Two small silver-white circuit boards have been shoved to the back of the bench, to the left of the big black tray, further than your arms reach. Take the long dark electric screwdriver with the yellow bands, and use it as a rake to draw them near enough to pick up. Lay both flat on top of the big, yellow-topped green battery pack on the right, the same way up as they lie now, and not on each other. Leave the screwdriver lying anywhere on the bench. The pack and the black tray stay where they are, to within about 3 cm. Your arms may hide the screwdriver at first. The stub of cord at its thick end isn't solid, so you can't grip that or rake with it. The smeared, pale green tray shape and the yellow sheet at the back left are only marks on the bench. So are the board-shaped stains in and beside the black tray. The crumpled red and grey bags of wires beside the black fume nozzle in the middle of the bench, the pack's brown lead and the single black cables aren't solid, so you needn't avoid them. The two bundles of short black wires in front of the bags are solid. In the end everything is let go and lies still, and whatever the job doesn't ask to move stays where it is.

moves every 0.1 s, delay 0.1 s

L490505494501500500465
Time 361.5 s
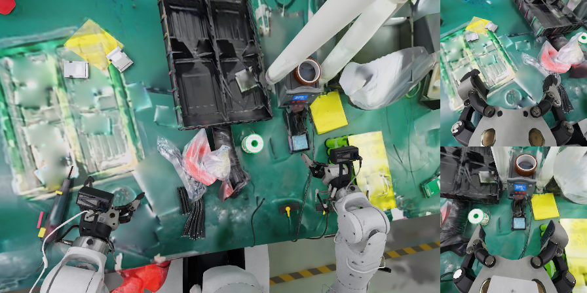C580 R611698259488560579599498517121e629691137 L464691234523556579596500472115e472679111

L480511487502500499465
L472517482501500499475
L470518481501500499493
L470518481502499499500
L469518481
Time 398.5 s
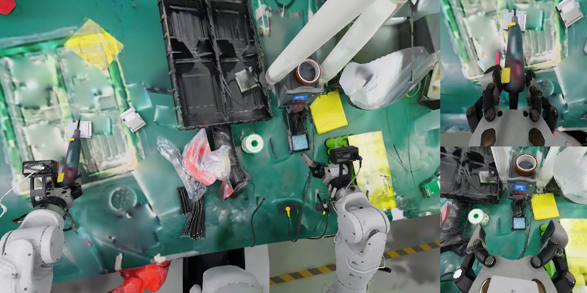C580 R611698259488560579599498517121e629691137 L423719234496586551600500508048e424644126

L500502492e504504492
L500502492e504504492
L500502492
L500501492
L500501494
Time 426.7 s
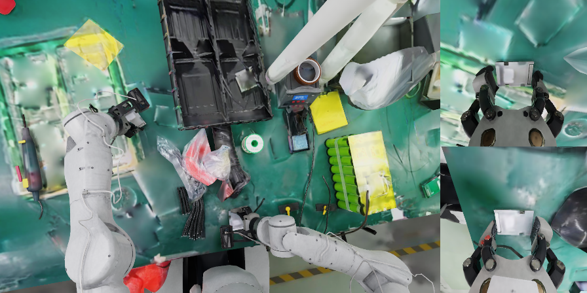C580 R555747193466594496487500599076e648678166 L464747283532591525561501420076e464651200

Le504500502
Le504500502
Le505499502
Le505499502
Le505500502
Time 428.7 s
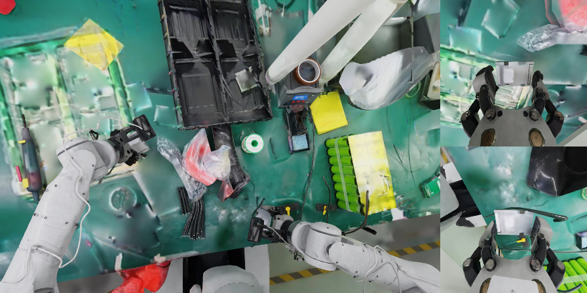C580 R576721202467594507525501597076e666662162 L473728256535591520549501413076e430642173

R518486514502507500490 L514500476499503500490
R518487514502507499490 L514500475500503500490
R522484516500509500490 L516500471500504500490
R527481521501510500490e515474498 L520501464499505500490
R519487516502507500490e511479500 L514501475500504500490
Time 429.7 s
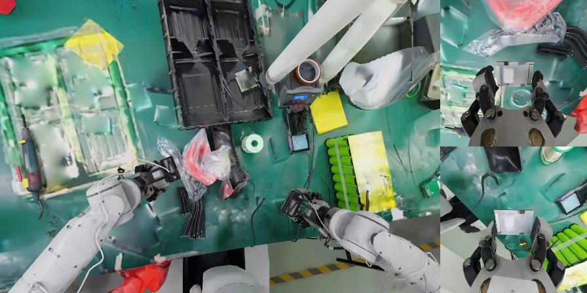C580 R595709216471594517551500586076e676645159 L488727232537591516539500408076e423638162

R523485517501509500490 L515500471500504500490
R528482521501511500490 L521501464499505499490
R520487515501507500490 L514500475500503500490
R521489515501507499490 L514500475500503500490
R524488516501509500490 L517500471500504500490e498503491
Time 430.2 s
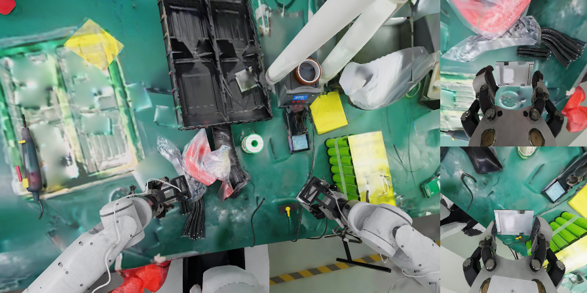C580 R604703223473594520562501579076e678640157 L495727220537592515535501406076e422637159

R530485520501511500490 L521501464499505499490e499505490
R521489514501507499490 L515500476499503499490
R522491514501508499490 L516500479500503500490
R527492515501510500490 L521500477501504500490
R533490518501511500490 L528501470499505499490
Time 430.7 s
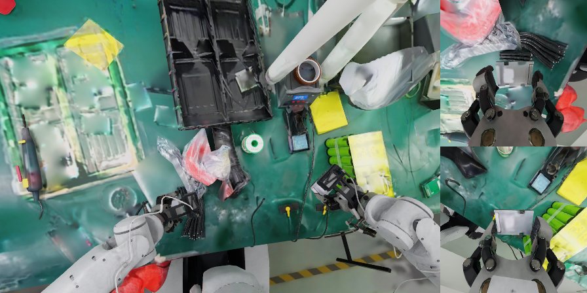C580 R617698231477594525574500567076e680635155 L504728208538592513529501404076e422639156

R534492517500511500490 L530502473499505499490
R535494518501512499490 L533502477500505499490
R535496517501512499490 L533502479499505499490
R534498515501511500490 L535503482499505500490
R535499515501511500490 L537504487500504500490
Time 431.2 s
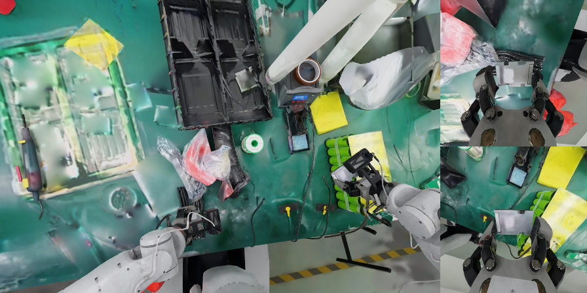C580 R633697240482594529586500552076e681632153 L519729198538592509522500402076e427648159

R536501514500511500490 L540503488500504499490
R522500509500507500490 L524502493500503499490e515521503
R522500509500507500490 L524503496500503499490e517521502
R527501511501508500490 L529506496500503500490
R534502514501510500490 L538505494500504499490
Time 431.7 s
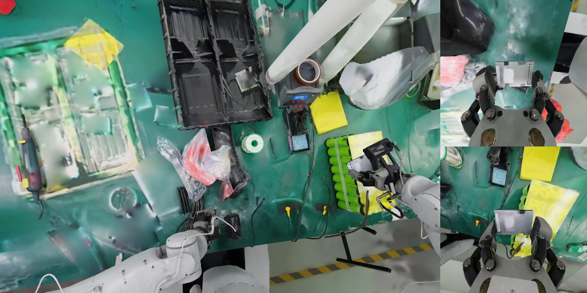C580 R647698246487594531593500538076e681632152 L535731195540592507516500401076e436660164

R523500509500507500490 L526504495
R522503509500507500490 L525507497500503500490
R526505512501508500490 L529512497500503500490
R530507513501509500490 L533512496500503500490
R518504508501506500490 L520508498
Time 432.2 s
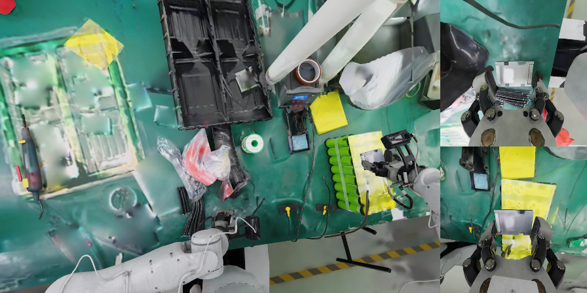C580 R661701251492594533597500523076e680634154 L550736193540591504511500401076e448669168

R508509504 L512511500e513510498
R505513503 L509516501e511509495
R505516501 L509516499
R504513501 L508513499
R503511501 L506511499
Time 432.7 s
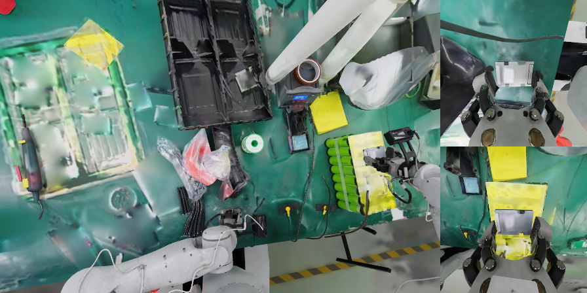C580 R664707253493594534598500522076e680636155 L554742193540592505511500401076e454673168

R502509501 L505509499
R501507501 L504507499
R501506500 L504506499
R502505500 L504505499
R502505500 L503506499
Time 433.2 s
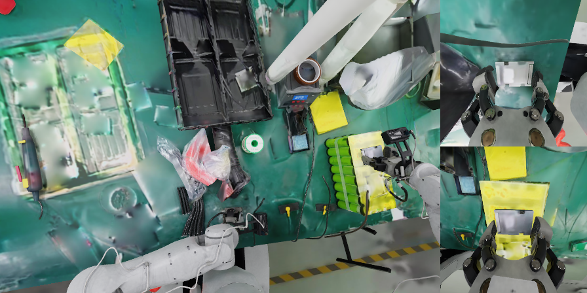C580 R664709253492594534598500522076e679637155 L556745193540592505511500401076e456675168

R501505501 L503506499
R500504501 L502504499
L502501499
hold
hold
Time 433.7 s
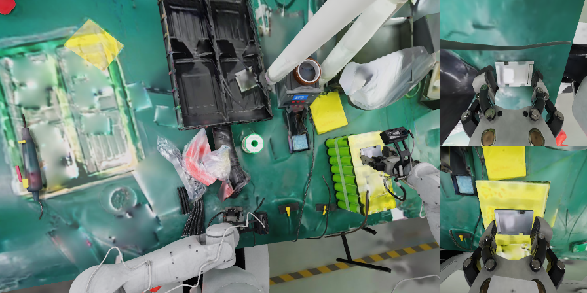C580 R665711254493594534598500522076e679637156 L557746193540592505511500401076e457675168

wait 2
R500500500500501500519 L500500499500501500519
R500500500500501500519 L500500500500501500519
R500500500500500500517 L500500500500500500517
R499500500500500500505 L500500501500500500505
hold
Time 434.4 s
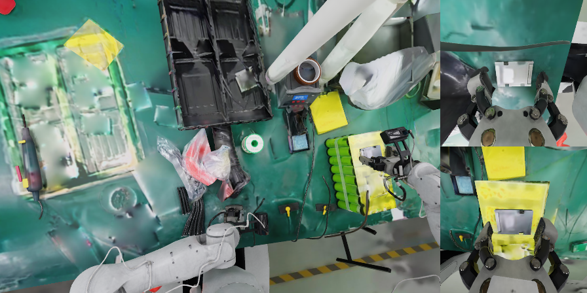C580 R665711254493594534598500521093e679637155 L557747193540592504510500400094e456675168

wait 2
R498486500500496500500 L497492500
R496471500500492500500 L493484500
R488461499501488500500 L487474501
R479461495501485500500 L484470502
R470475491501487500500 L483476504
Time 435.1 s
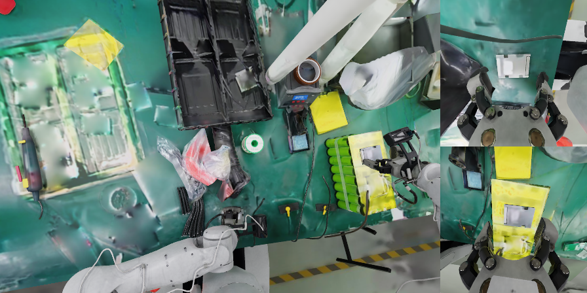C580 R660700251487594531593500537094e680634155 L552738192540592503509499400094e452672168

R468487490501489500500 L483483505
R465495487500489500500 L482488505
R478498490500493500500 L489492503
R477499490500493500500 L487495504
R472498488500492500500 L482495505
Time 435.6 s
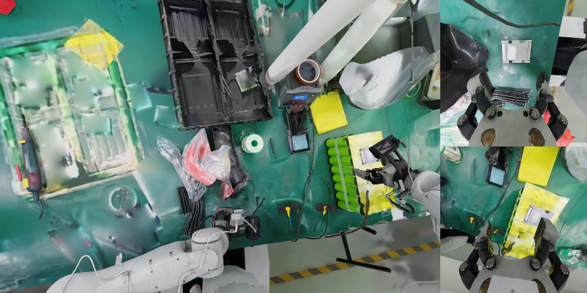C580 R644696245482594529585500553094e681632153 L544733194540592504510500400094e444667166

R465497485500490500500 L477496508
R478498490500493500500 L485496506e489493492
R478500490500493500500 L485497505e489493491
R472501487499491500500 L481497504
R465501484499489500500 L476497506
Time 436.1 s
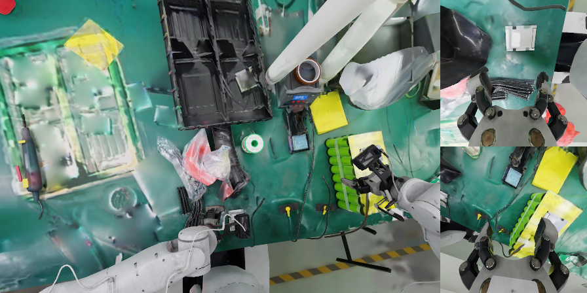C580 R632696240478594526577500563094e681632153 L535732196540592504510500400094e438663164

R477500490500493500500 L485497505
R478502490500493500508 L485497504
R473505486500491500508 L482496505
R465506482500489500506 L476497507
R478504489500493500500 L485497504
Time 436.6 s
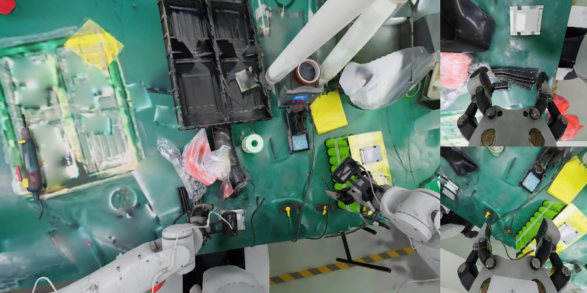C580 R617697232474594523566500575101e680635155 L525731198540592504510500400094e431655161

R479506488500493500500 L485497504
R476509485500491500500 L482496504
R468512480499489500500 L476497507
R480507488499493500500 L485498504
R480509487500493501500 L485498504
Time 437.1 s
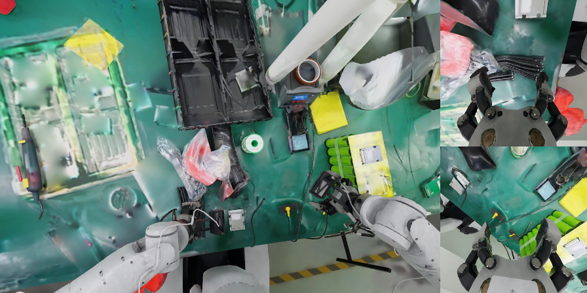C580 R607701226472594519556500583101e679639157 L517730200540592504510500400094e427649158

R477513484500492500500 L481497505
R470516478499489500500 L476497507
R480510485499493500500 L484499505e494492492
R481511485499493501500 L484499505e495493492
R477514484500491500500 L480498505
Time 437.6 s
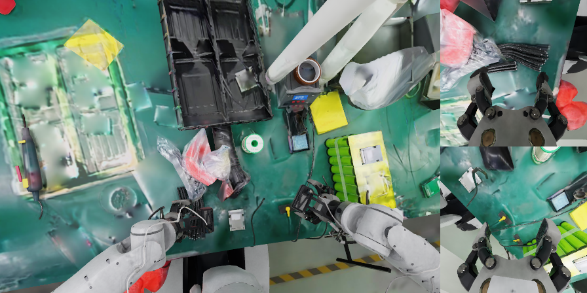C580 R596708218470594515543499590101e676645159 L508728202541591504509500400094e423643155

R471517479500489500500 L475498507
R480511485499493501500 L483498505
R480511484499493501500 L484498505
R477514483500491500500 L481498505
R471517478499489500500e490515511 L475498507
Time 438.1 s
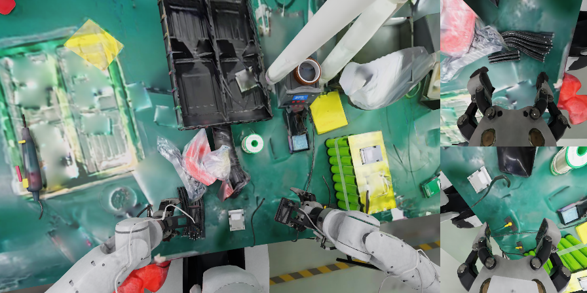C580 R586714210468594511531499595101e673651161 L500727204541591504509500400094e421638153

R480511485499493500500e494507510 L482499505
R481510487500493500500 L483498506
R477513485501491500500 L481497506
R471516479499490501500 L475498508
R481511485499493500500 L483499505
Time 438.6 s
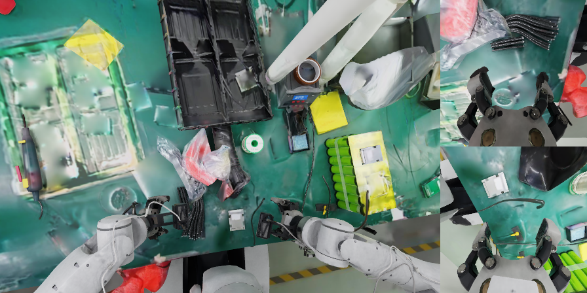C580 R575720201466594506516499599101e668658165 L491726206541591504509500400094e419632151

R482512488499493500500 L483498505
R477516487500491500500 L480497505
R474519484499491500500 L475498508
R482513488499494500500e488507512 L483499506
R486512494499495500500e490504513 L487498505
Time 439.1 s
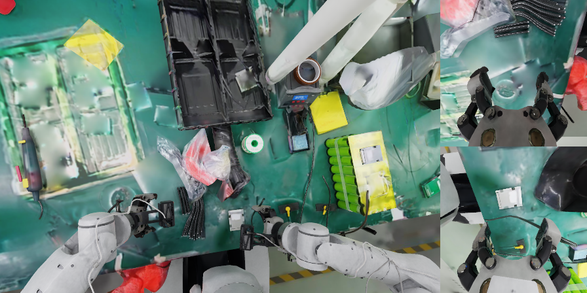C580 R564727194465594501503500600101e660666169 L482726208540591504510500400094e418627149

R487511499500494499500 L488498504
R486511499500495499500 L487498505
R489509499500496500500 L489498504
R492507499500497500500 L491498503
R494506499500498500500 L493499503
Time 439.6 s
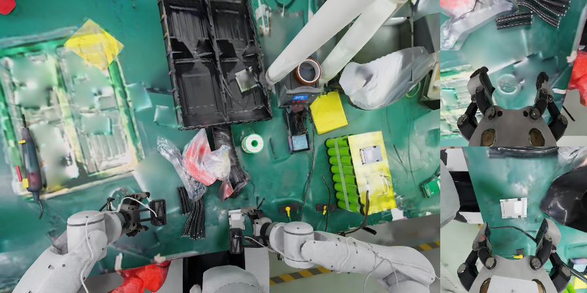C580 R558732193466594498495500600101e656668173 L477725209540591504510500400094e418625148

R494505499500498500500e496498509 L494499502
R496505500500498499500e497497510 L495499502
R497504501 L495499502
R496503500500498500500 L495499502
R496504500 L495499503
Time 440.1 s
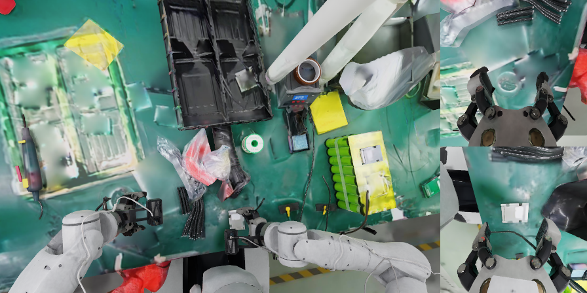C580 R556734192466594497491500600101e653669175 L475725209540591504510500400094e418625148

R498503501 L496499502
L498499502
Re500496505
Re500496505
hold
